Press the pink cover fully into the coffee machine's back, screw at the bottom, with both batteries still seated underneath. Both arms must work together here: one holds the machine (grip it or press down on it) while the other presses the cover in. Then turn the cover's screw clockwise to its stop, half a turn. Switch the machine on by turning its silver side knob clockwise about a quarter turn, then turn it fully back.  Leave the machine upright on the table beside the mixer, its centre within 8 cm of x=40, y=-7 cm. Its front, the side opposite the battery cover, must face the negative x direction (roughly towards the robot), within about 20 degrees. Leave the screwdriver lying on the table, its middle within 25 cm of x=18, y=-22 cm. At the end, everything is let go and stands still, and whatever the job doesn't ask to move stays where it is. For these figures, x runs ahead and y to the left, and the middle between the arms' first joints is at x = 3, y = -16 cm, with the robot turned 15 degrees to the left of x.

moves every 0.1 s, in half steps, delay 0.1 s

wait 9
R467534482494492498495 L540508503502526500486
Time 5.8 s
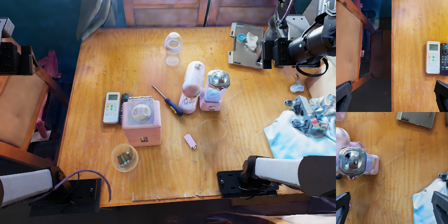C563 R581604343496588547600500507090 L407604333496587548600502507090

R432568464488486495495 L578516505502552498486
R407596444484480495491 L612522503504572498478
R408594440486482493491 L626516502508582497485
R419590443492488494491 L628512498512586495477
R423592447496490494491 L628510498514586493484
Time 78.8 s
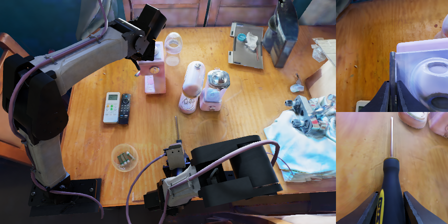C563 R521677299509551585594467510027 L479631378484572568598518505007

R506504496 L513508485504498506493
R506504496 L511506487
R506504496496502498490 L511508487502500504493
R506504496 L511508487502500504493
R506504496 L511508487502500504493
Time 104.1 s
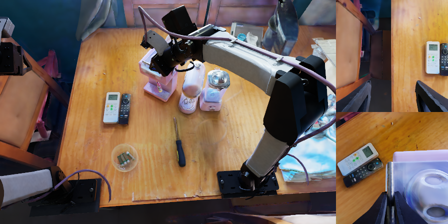C563 R493632358439576524546509588007 L407604333496587549600501506048

R500476440503446512493
R497482448501454512493
R495490458501468512493
R492498467499478512493
R492500475499486510493
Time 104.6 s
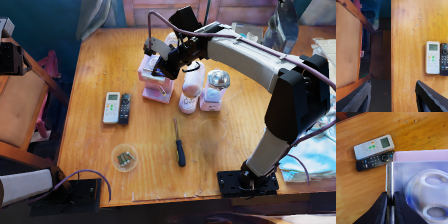C563 R494632353434574511526509596007 L407604333496587549600501506048

R493500478499488510493
R493500478499490508493
R495500480499490508493
R495500480498492506493
R495500480498492506493
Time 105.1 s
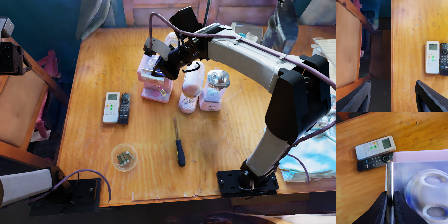C563 R494632353433573511525509597007 L407604333496587549600501506048

R495500480498492506493
R497500482498492506493
R499500486496496504493
R499500488496498504493
R499500490
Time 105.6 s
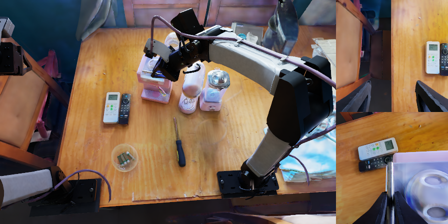C563 R494632352431571510521508597007 L407604333496587549600501506048

R501500492
R501500492
R501500492
R500500494
R500500494
R500500494
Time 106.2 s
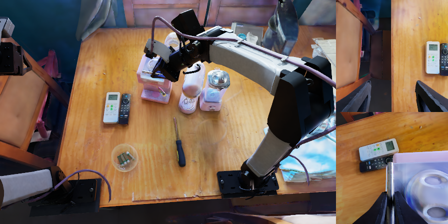C563 R494632351430571508521509597007 L407604333496587549600501506048

hold
hold
hold
hold
hold
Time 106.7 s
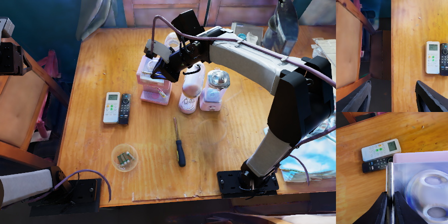C563 R494632351429570508521510597007 L407604333496587549600501506048

R502500502500500496518
R502500502500500496518
R502500502502500498514
R503502510504502496500
R503502512504502496500
R503502510
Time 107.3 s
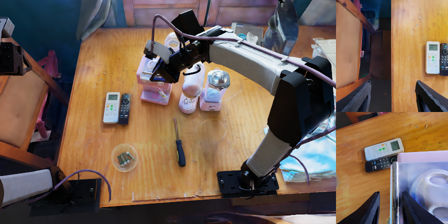C563 R494632350430571506520512597024 L407604333496587549600501506048

R515490509
R526476506
R540458501
R550442497
R561422494506500504500
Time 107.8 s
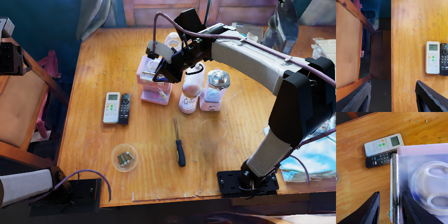C563 R498630349432573506522513597024 L407604333496587549600501506048

R565414488506498506500
R545436487504496506500
R521462485502494506500
R503484488500494506500
R497490492500494506500
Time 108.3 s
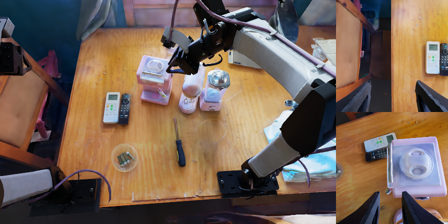C563 R507620349433573509523510597024 L407604333496587549600501506048

R494488496500496506500
R494488496499496508500
R494488498502498506500
R496490500502498506500
R496492502
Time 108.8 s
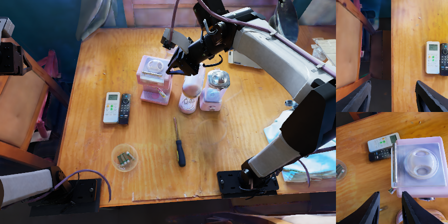C563 R507620348431572507521511597024 L407604333496587549600501506048

R498492504
R500494504
R500494504
R500496504
hold
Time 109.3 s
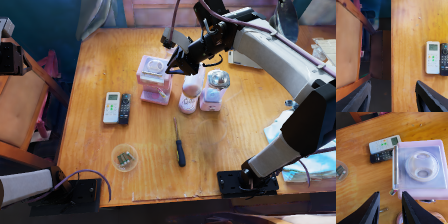C563 R506619348430571507520511597024 L407604333496587549600501506048

hold
hold
hold
hold
hold
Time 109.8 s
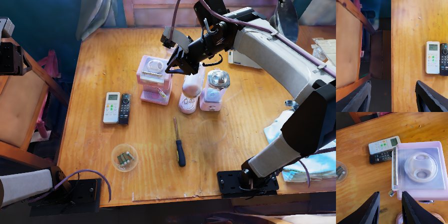C563 R506619348430571507520510597024 L407604333496587549600501506048

hold
hold
hold
hold
hold
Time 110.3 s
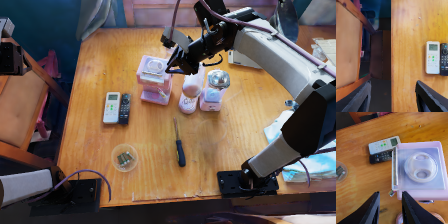C563 R506619348430571507520510597024 L407604333496587549600501506048

hold
hold
hold
hold
hold
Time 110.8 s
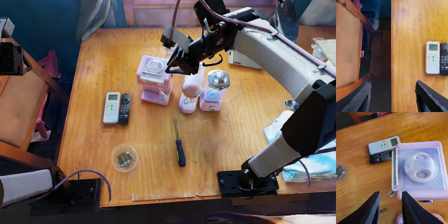C563 R506619348430571507520510597024 L407604333496587549600501506048

done
